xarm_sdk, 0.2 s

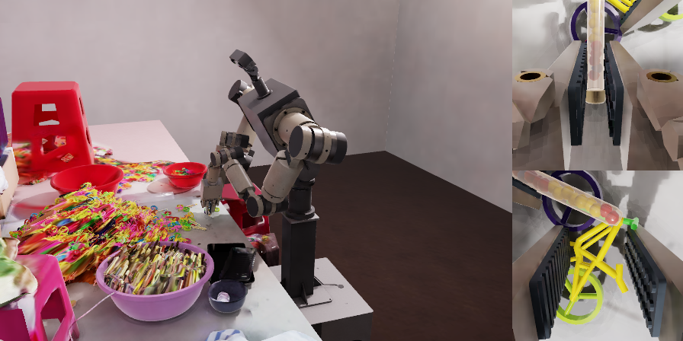R 402 -82 25, 24 13 -96, 47 -88 0, 28. L 419 -34 33, 2 -45 -89, -100 -4 0, 8. Base. Camera 784 1813 898, -28 -90 -34, -95 30 0
right.set_servo_cartesian([402.4, -82.3, 24.7, -179.8, -16.0, 28.2])
right.set_gripper_position(313)
left.set_servo_cartesian([418.8, -33.9, 33.4, -179.9, -27.0, -88.0])
left.set_gripper_position(92)
base.move(0.0, 0.0, 0.0)

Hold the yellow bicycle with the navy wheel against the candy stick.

right.set_servo_cartesian([402.5, -82.3, 23.0, -179.8, -16.1, 28.2])
right.set_gripper_position(464)
left.set_servo_cartesian([417.8, -33.6, 31.3, -180.0, -27.1, -88.0])
left.set_gripper_position(0)
base.move(-0.1, 0.1, 0.0)
